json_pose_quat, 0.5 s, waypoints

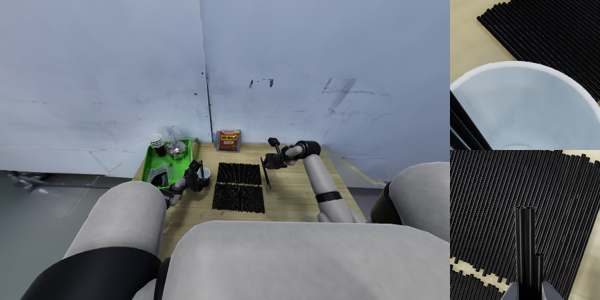R 512 -132 134, 38 40 -84, 27 -91 -31, 10. L 483 176 68, 64 -58 -49, -67 -74 1, 65. Base. Camera 65 61 699, 69 1 -72, 2 -100 0
{"right": {"position": [0.512, -0.132, 0.134], "rotation": [0.186, -0.953, -0.098, -0.217], "gripper": 0.010}, "left": {"position": [0.483, 0.176, 0.068], "rotation": [0.184, 0.808, -0.308, 0.468], "gripper": 0.065}, "base": [0.000, 0.000, 0.000]}

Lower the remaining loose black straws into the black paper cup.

{"right": {"position": [0.516, -0.082, 0.159], "rotation": [0.255, -0.915, -0.137, -0.282], "gripper": 0.009}}
